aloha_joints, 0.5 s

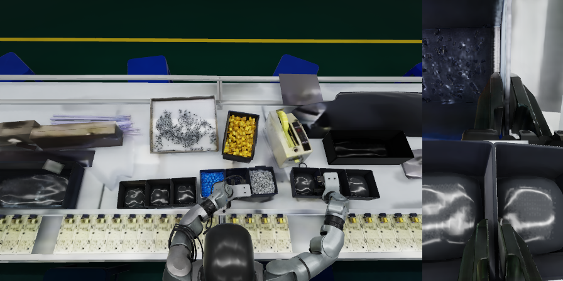R joints -50 -66 23 51 42 36 36, 346 -407 136, 63 -5 -78, 0 -100 7, 7. L joints -69 7 -52 40 1 42 -50, 316 -61 46, 8 -44 -90, -99 -9 -5, 3. Camera 17 56 1131, 47 0 -88, 3 -100 1
[-1.210, 0.115, -0.915, 0.705, 0.016, 0.730, -0.868, 0.04, -0.879, -1.148, 0.400, 0.891, 0.735, 0.633, 0.627, 0.08]

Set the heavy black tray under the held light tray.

[-1.219, 0.023, -0.951, 0.894, 0.055, 0.541, -0.813, 0.00, -0.879, -1.148, 0.400, 0.891, 0.735, 0.633, 0.627, 0.00]
